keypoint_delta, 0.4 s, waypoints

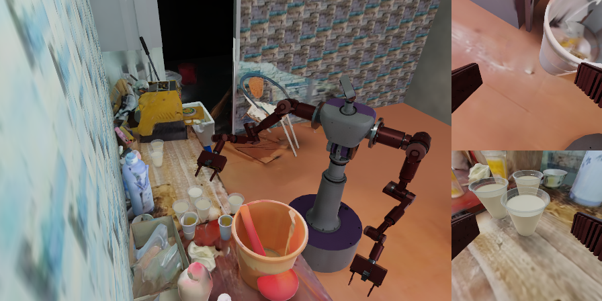R -130 1114 1354, -40 41 -82, -90 0 44, 92. L 715 1503 890, -37 81 -45, -78 -1 63, 92. Base. Head -55 40. Camera 1240, 0 56 83, 100 0 0

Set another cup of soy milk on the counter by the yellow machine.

R461565419498501501499502502 L500500500 B500500499 E500500
